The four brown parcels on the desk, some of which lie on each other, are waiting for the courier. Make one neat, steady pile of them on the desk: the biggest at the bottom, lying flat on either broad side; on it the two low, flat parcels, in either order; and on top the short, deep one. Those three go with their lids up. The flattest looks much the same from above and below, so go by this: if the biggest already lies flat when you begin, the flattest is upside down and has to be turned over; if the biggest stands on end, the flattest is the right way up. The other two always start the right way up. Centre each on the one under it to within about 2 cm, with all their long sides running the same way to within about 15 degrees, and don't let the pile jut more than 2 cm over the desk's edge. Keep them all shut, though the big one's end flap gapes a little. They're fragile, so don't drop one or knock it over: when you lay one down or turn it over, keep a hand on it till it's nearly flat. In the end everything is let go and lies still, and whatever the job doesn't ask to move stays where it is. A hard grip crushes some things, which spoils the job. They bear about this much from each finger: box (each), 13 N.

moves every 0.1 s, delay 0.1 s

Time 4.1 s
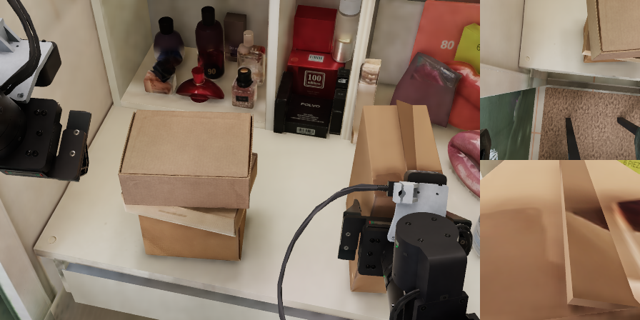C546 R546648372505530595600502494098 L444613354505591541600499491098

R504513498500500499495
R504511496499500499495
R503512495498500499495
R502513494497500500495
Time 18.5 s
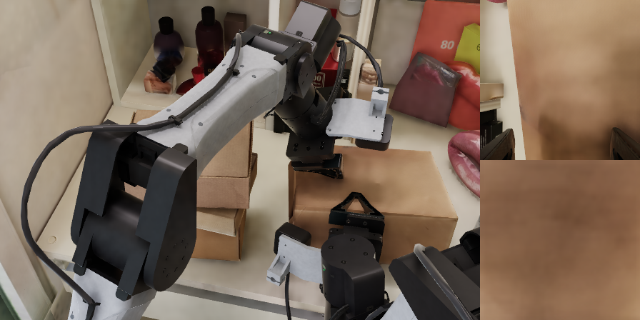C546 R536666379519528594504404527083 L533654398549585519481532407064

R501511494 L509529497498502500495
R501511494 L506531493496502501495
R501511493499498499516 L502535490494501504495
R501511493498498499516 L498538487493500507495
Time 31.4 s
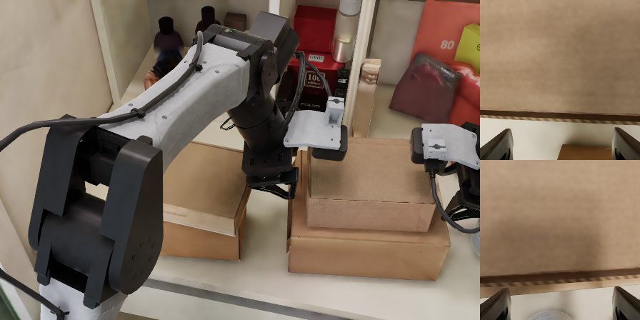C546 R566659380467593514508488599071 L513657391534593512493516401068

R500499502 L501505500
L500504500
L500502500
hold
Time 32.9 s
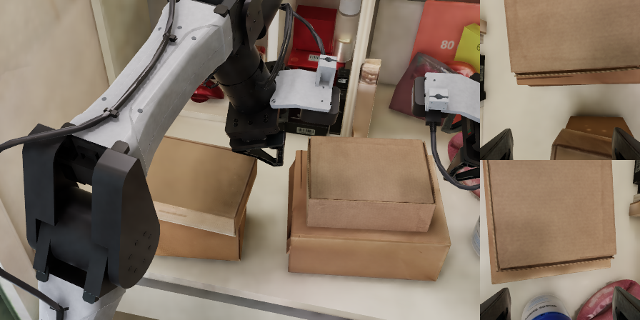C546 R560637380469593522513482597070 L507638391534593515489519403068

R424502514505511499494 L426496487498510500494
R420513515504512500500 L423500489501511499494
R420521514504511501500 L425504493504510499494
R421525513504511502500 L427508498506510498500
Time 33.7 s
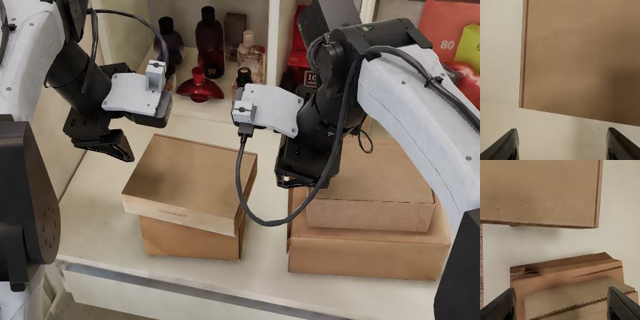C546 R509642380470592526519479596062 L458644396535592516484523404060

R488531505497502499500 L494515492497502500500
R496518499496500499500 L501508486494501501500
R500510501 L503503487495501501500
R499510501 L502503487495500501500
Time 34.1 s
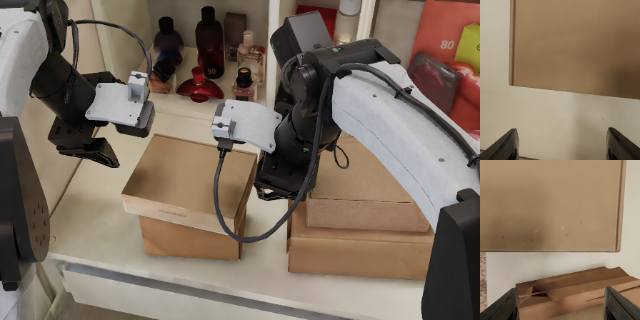C546 R505648379470592524520481596059 L454647397536592517482524405060

R498509502 L502503488495500501500
R497509503 L502503488495500501500
R497509503 L502503488495500501500
R497508503 L502503488495500501500
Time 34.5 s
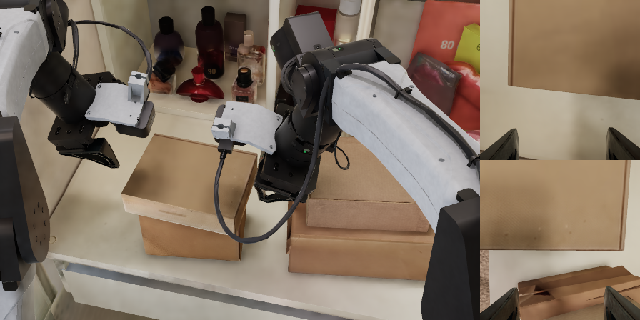C546 R505648378471593523520482596059 L454647396536592516482524404060

R497508503 L502503489496500501500
R498507504 L501501491497500501500
R498504503 L501498495
R499501503 L501495498
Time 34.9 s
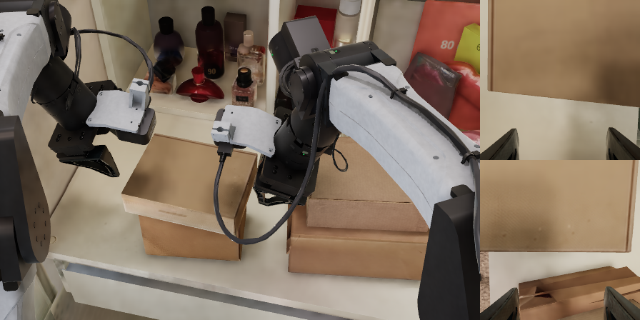C546 R505650379471593522520484597059 L454650394535593512482519403060

R499497503 L500494500
R499497502 L500494500
R499498502 L500495501
L500497501
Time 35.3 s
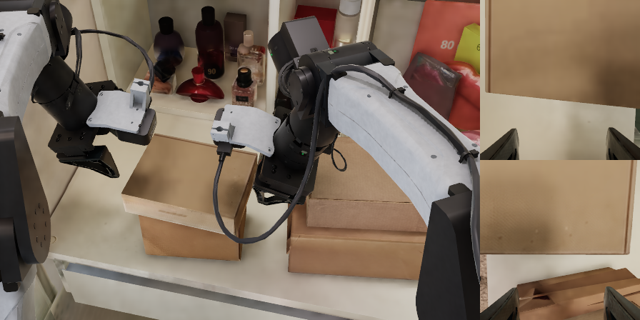C546 R505650379471593522520483596059 L454649393535593511482519403060

hold
hold
hold
R495509504500500504500 L500512507501501500500
R490519508501499507500 L500524512
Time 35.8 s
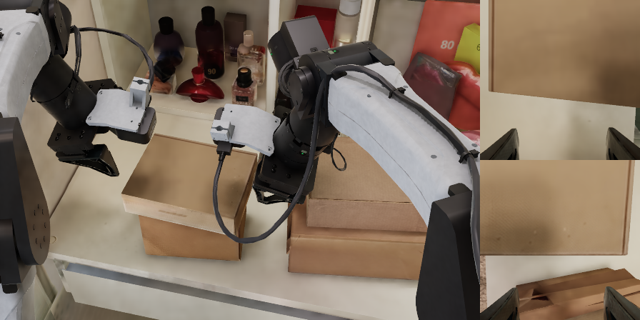C546 R504650380471593523520483596059 L454648393534593512482519404060

R489532507498499508500 L506535509498502496500
R490544502494500508500 L513544504495503493500
R483528501496499511500 L525532491490504487500
R476506500500498515500 L536519479486506482500
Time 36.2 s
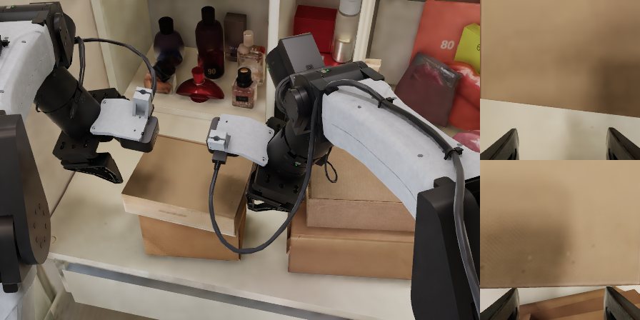C546 R500659381463591520520486597059 L456656393537592509482517403060

R471490502503497515500 L538508480487506482500
R468484502505495514500 L538504480488505483500
R467483501505494514500 L538505480488505483500
R466483501505494514500 L540504478487505483500
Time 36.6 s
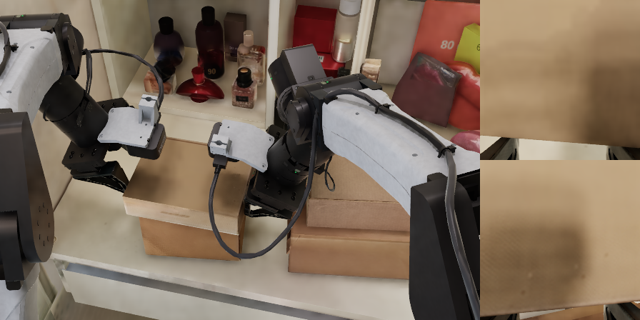C546 R500660382460589521521487597059 L458656392541591507481516403060

R470479493502494512500 L539499478487505483500
R473476486498493510500 L539494477486505483500
R478459484500492509500 L543474477488503483500
R482443484503490508500 L545454478492501483500
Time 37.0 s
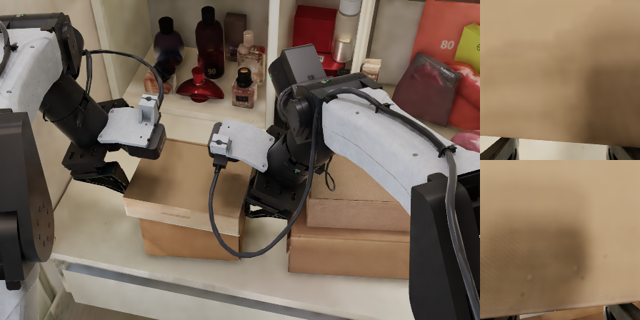C546 R500659381461590519521489597059 L459655390541591505481513403060

R496431484507487509500 L558443483497499486500
R510424482509484511500 L570437485500497489500
R527428480509483512500 L587439492504497490500
R534435480508482513500 L595446500507497490500
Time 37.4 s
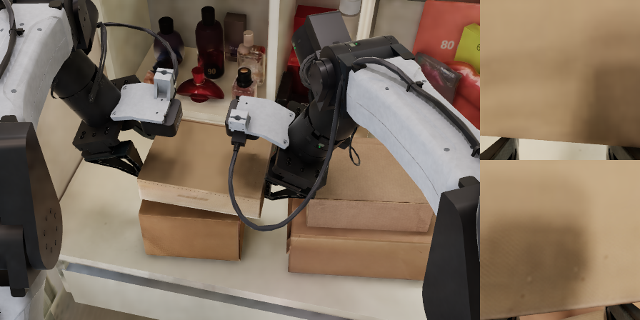C546 R509646380462590520519487597059 L467642389541591507484515403060

R536456482504482514500 L600467506505497489500
R535473484500481514500 L603483511503498488500
R535483487500482514500 L605493512502499486500
R536490490499483514500 L607499514502499486500
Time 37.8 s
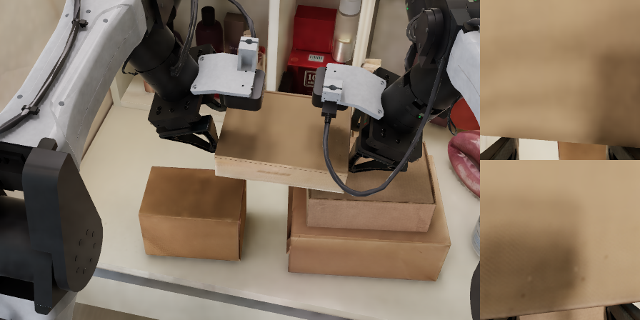C546 R534635381462589524516481597059 L492631388541590514487522403060

R531501493498485514500 L604511514501501485500
R527507496498487514500 L601516512501503486500
R509515503500490512500 L580525509500505487500
R495520511503492511500 L562531506499506488500
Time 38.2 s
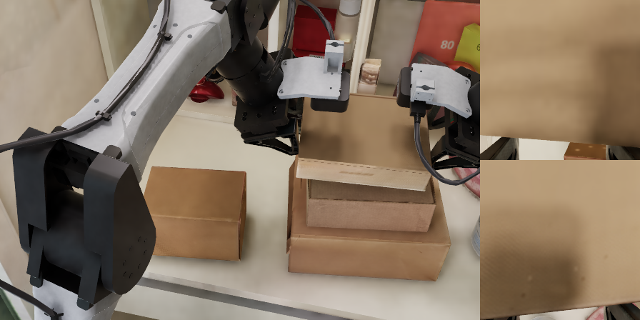C546 R558638383462590522514482597059 L516635389544589515490521403060

R477515507504492512500 L543523502501507489500
R469510502505493512500 L535515499502507489500
R476505497503495509500 L524508497503506492500
R483497494502497506500 L514502498503504495500
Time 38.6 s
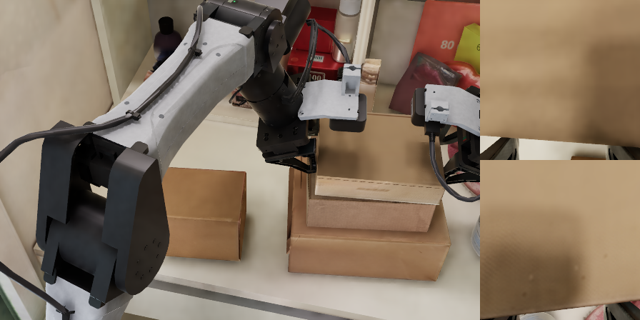C546 R562647385462590522512481597059 L520645390544589513491518402060

R500497492500500498500 L497501495500502502500
R517501491498502491500 L480507493497500510500
R522498491498503487500 L476511495497500514500
R525495491498504485500 L475513501498499516500
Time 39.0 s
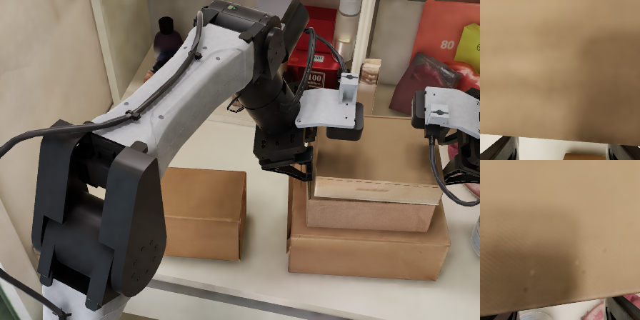C546 R563648385464590523512480597059 L518647388540591511491516402060

R512495489496502491500 L487503509502500508500
R500496487495501498500 L497500514504500500500
R496498486495500501500 L500506512
R496500485494500501500 L501508511
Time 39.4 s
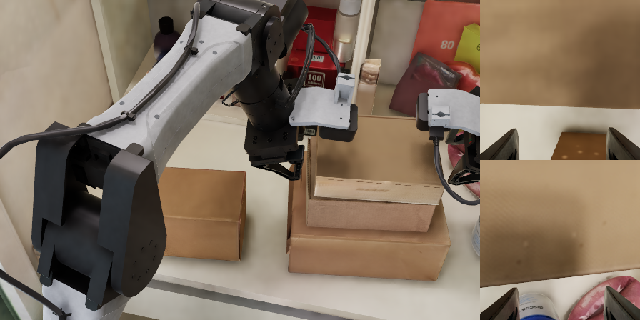C546 R567647385471593523512480597059 L514644388534593513490517402060

R497500487495500501500 L501508510
R497499487495500501500 L501509509
R497499488496500501500 L501509508
R497499489496500501500 L501509509
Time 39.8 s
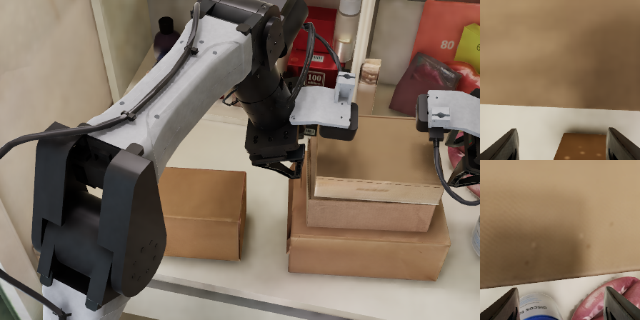C546 R566648384471593522512481597059 L515644388534593513490517402060

R498499490497500501500 L501509507
R498498492 L500509506
R499498495 L500509503
R498498496 L500507501
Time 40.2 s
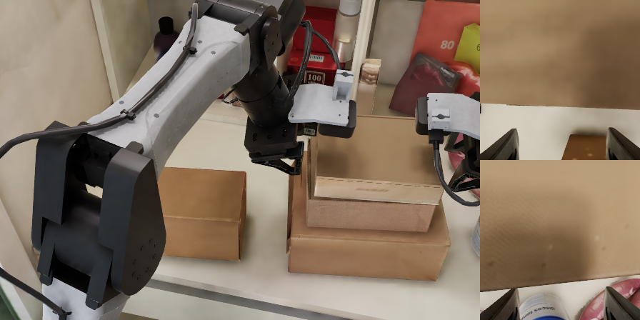C546 R566648382470594519512484598059 L515645390535592514490519402060

R499498498 L501504499
R500498499
hold
hold
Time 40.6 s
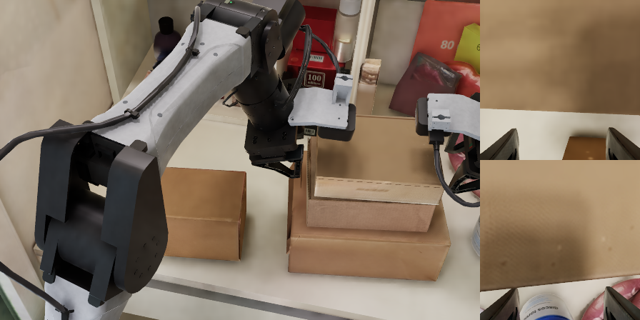C546 R566647381470594519512484598059 L515647390535593513490518402060

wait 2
R497490495499500501500 L495492494499500503500
R495480489498501501500 L491485490498500505500
R492460491502502500500 L486463492504501504500
R489443496508503498500 L483444497511501503500
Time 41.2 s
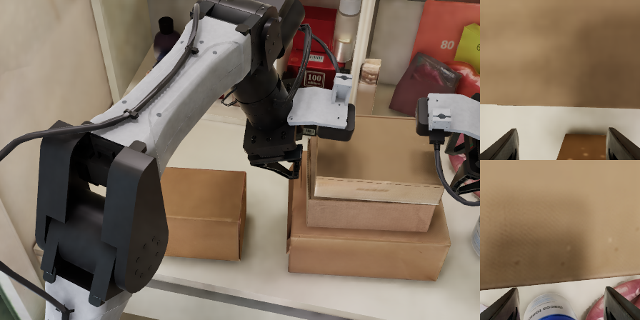C546 R565644379469594517512486598059 L514643389534593512489517402060

R483428511520506492500 L474430507522501499500
R475422523528507487500 L463419515530501496500
R453438525529509486500 L445423512533502492500
R440454527529511487500 L435430507534504489500
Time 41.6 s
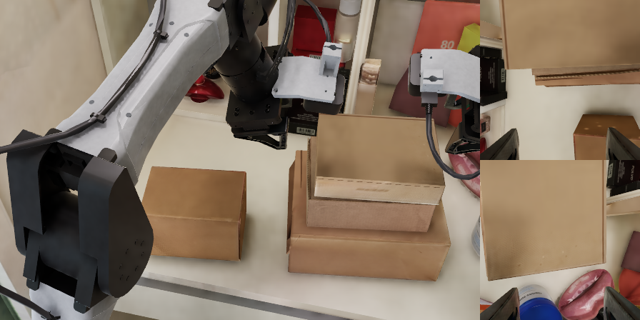C546 R556622382479590538511463592059 L505627392537588529489536407060

R428480524526511490500 L426457503531504492494
R425494527525512492500 L424475506530505494494
R426508531525512495495 L426496510529504497500
R428514533527512498495 L428508513529504499500
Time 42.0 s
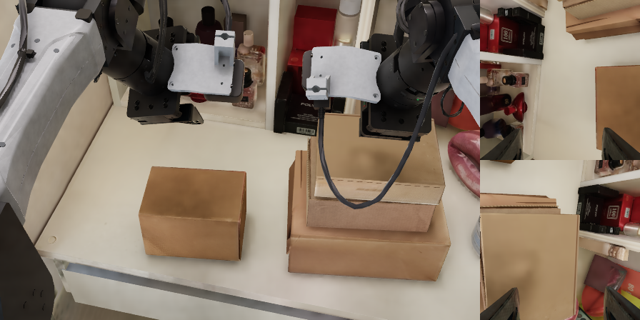C546 R530621382487585552505449586058 L480622392542579546495552415054

R435528531526511501500 L437522512529503500500
R441536528526509503500 L444528512528502501500
R459545524521507503500 L462535509523502502500
R471549521517506502500 L475537509519501502500
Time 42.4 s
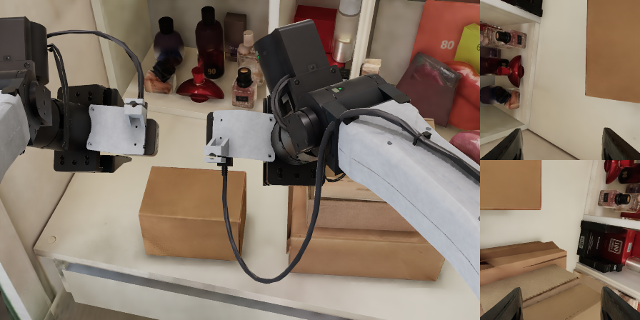C546 R508640382491579561501439579055 L456640391541571557499563422054

R485540519512505502500 L489529507513502501500
R492534516508505501500 L496524505508501500500
R496516512505503502500 L498507505505500501500
R497502508504502502500 L498499501502499502500
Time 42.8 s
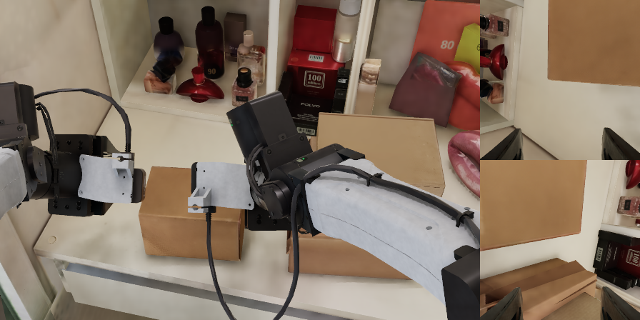C546 R505655382493577564501436577055 L453655390542568560498567426054

R496496509504502502500 L498493501
R496496509504502502500 L498492501
R496496509504502502500 L498492501
R496496509504502502500 L498492501
R496496509504502502500 L498492501
R496496509504502502500 L498492501
R496497508503502502500 L498492501
R497498507503501502500 L498492501
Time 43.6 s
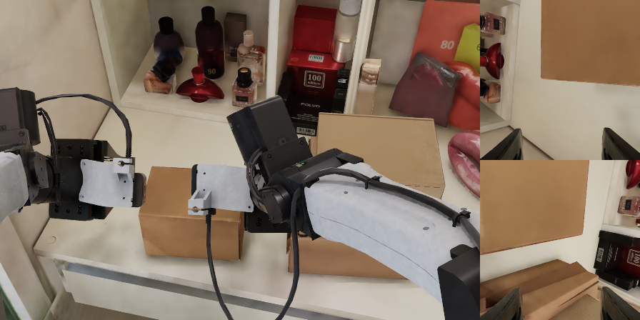C546 R505655383493576565502435576055 L452656390541568560498567425054

R498499505 L499493501
R498500504 L499495502
R499501502 L500497502
L499498502
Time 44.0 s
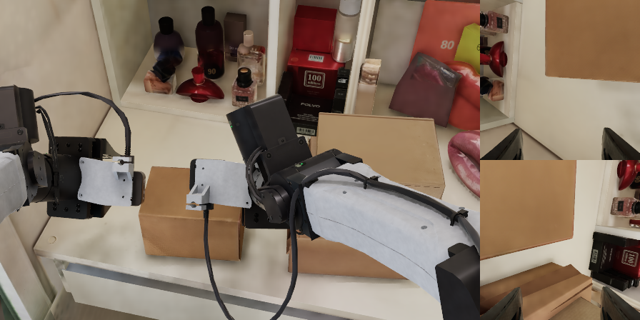C546 R504655384492574567503433575055 L452655390540568561498567426054

L500498502
L500498502
L500498501
hold
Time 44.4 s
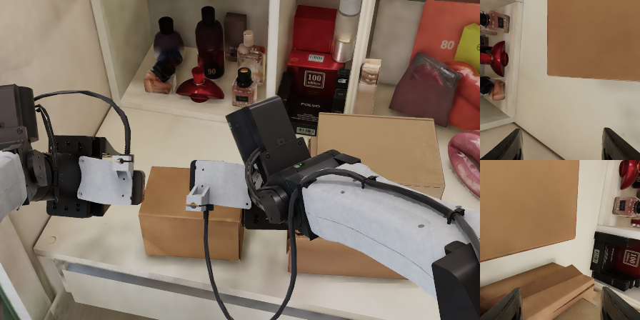C546 R504655384492574566503434575055 L452654390540568562498568426054

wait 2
R496508503500499502500 L500509504501500500500
R493517506501499504500 L499517508503500500500
R492530506500498505500 L500530509502501500500
R493542503498498505500 L501546505
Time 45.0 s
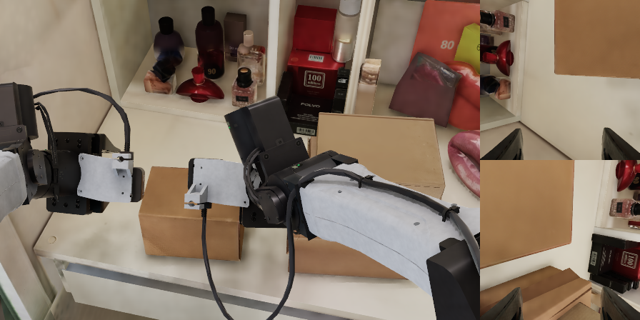C546 R502657387491573568505432573055 L451654392540566564497571429054

R493549499495497505500 L504556499495502499500
R492549498495496506500 L506555495494503498500
R484533497497488512500 L511539492495506494500
R476518496499480518500 L518525487495509490500
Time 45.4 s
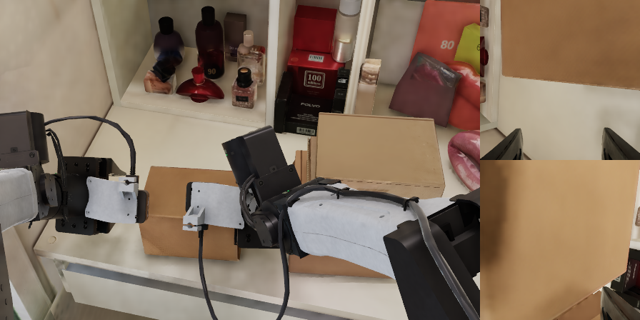C546 R500670386487575564504436576055 L452668392541569560497567425054

R475505496501477521500 L520515483494509488500
R476501496501477521500 L520512480492509488500
R474500493501480516500 L525513479491509488500
R470499491501483512500 L531513479491509488500
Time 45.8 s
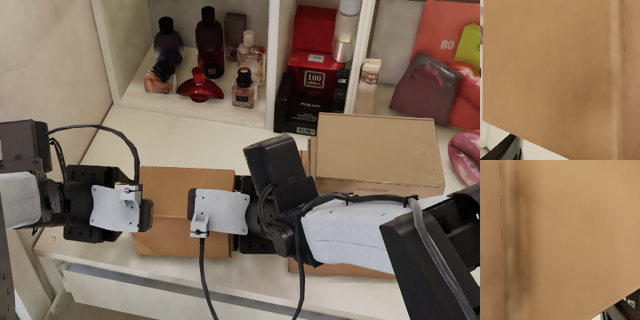C546 R495672387465571561505436577055 L455670390549567556497565424054

R469497489501485510500 L532511480491509488500
R465494487501485510500 L536511478491511486500
R467495484499485509500 L535509478490511486500
R469495481497485508500 L535507477490511486500
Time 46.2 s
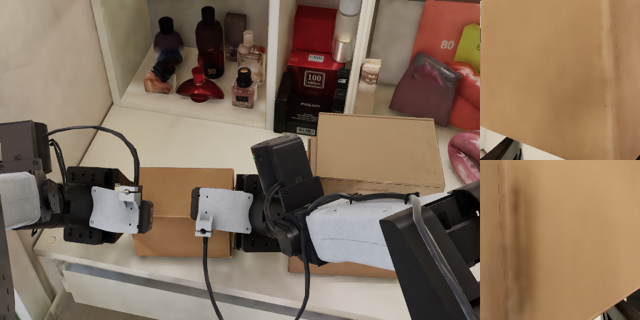C546 R495672387462570561504436576055 L455670389549567555497565424054

R471482478495485507500 L536492476490510486500
R472469474493485506500 L536477475490510486500
R475450472493485506500 L538458474489509487500
R477432471495485507500 L539441476491508488500
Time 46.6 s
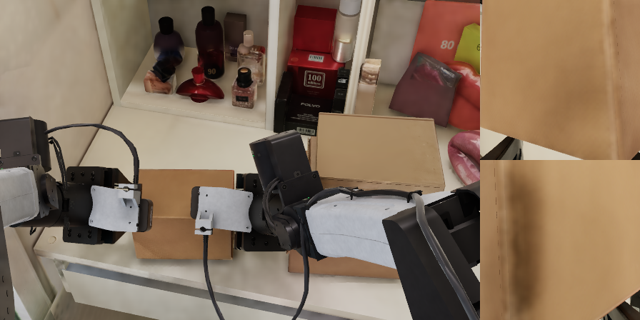C546 R495671386464574557503439579055 L456668387550570551498560420054

R481416473497484509500 L540427482494506491500
R485412473498483509500 L542423484494504492500
R492415472497482509500 L549426484494504492500
R497420470496481510500 L554430484493504492500
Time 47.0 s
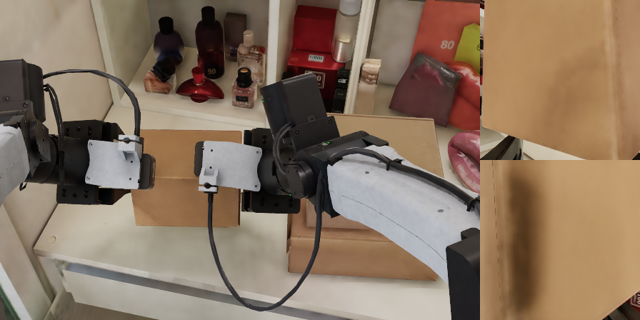C546 R499649386465573558503439579055 L460645387548570553498562421054

R505427469496480510500 L562439486493504492500
R510430468496480511500 L568445489493505492500
R517438468497479511500 L576455492493505492500
R521443469498479512500 L581462496494506492500
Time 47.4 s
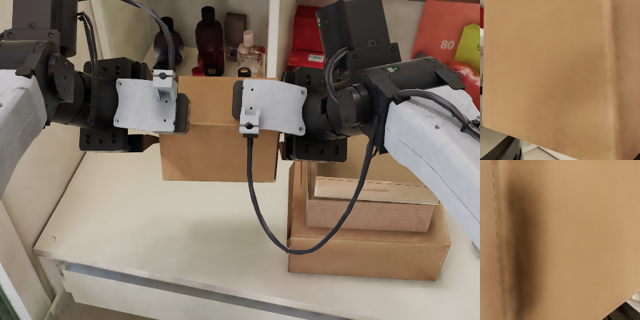C546 R512627386464573558504439579055 L472622388547570554497562422054

R527459474498479512500 L590474500494507491500
R530471478497480512500 L594482501496507491500
R532481482499480513500 L600486507501506490500
R532488486501481513500 L604485513507506488500
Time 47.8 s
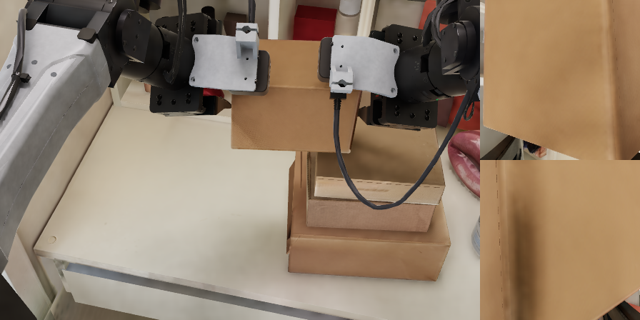C546 R534615385464573558505439579055 L495611388550569553495563422054

R529502492504484512500 L600502511506507489500
R524510498506486512500 L594516508505508490500
R503512497508485511500 L572520503504508490500
R486510498509485511500 L555521499504508491500
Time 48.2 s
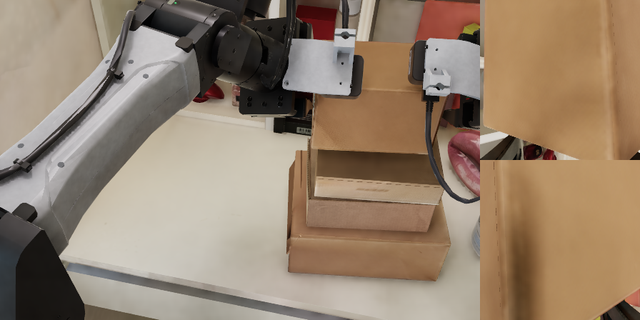C546 R560619386467572561508438578055 L521615390553567553494565424054

R471507495508485512500 L539519495503508491500
R465501491508485512500 L532514493503508491500
R472494489507488509500 L523508494503505493500
R480490488505491507500 L514504495502503495500
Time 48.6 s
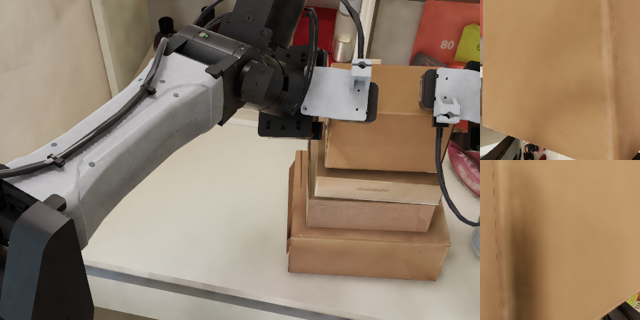C546 R561626387466571562507436577055 L522624392551567554494565424054

R498493490502498501500 L499508493498499502500
R515497493501504495500 L483516494494495508500
R520494494501506493500 L479516497495493511500
R523491496501508491500 L478512502497491512500
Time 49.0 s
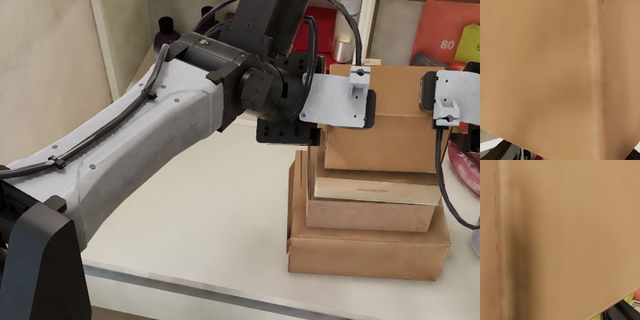C546 R562626387468571562506436576055 L520626390548570553493563423054

R511496493499504496500 L488501505501495506500
R499501490497500501500 L497493507504498500500
R494503489496498503500 L500496506503500498500
R495503489497498503500 L501497505503500498500
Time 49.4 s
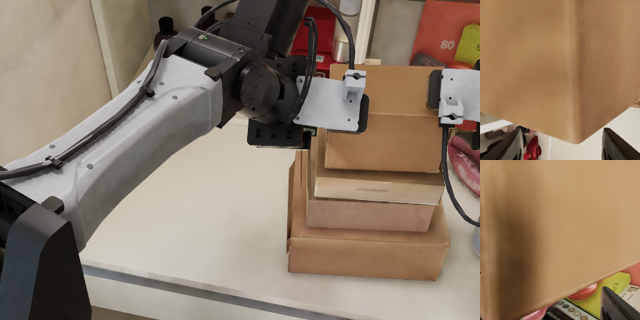C546 R565626387474573563507436576055 L517627390542573554493562422054

R496502490497498502500 L501497505503500498500
R497501491498499502500 L501497505
R496501491498498502500 L501498504
R497501491498499502500 L501498504
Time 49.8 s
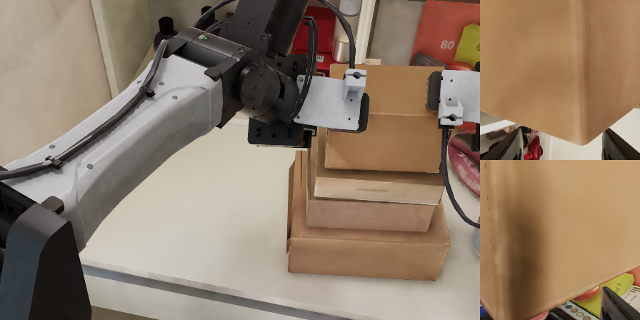C546 R565627387474573563507437577055 L517626390542573555493563422054

R497501492498498502500 L500499503
R496500493
R497499495 L499502500
R499498497
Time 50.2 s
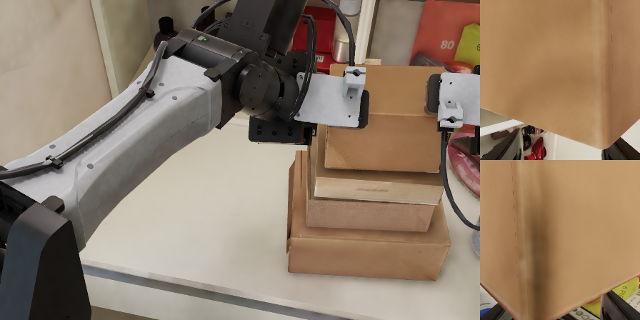C546 R564627385472574561507438579055 L517626392543571556494564423054

R500499498
hold
hold
hold
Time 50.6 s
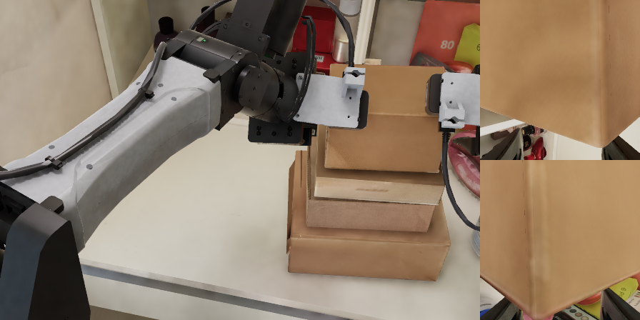C546 R564626385471574561506438578055 L517626392543571556494564424054

hold
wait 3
R500502493494501501500 L497504493493500503500
R499502486487502501500 L494507486487500506500
R502484484486504499500 L495488484486500506500
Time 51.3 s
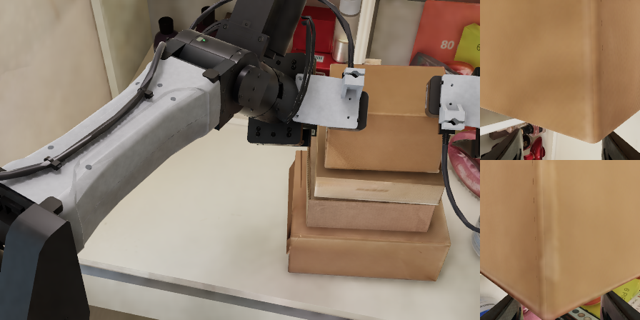C546 R563627383470575559507440580055 L517626390542572555493563422054

R506466487487506496500 L497472486487499505500
R504446483496508493500 L492451483496498504500
R500436476503510491500 L485439476504496503500
R485448474511510493500 L468451474512496503500
